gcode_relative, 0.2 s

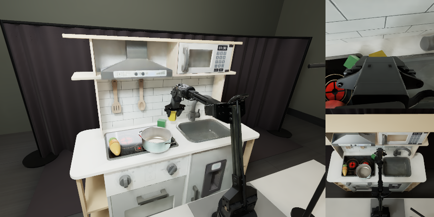R 442 -25 126, 41 -5 -91, -16 -99 -1, 37. Camera -194 329 443, 84 -39 -37, -41 -91 3

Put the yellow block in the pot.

G91 G1 X0.2 Y0.5 Z-0.1 A0.0 B0.0 C0.0 S0.0
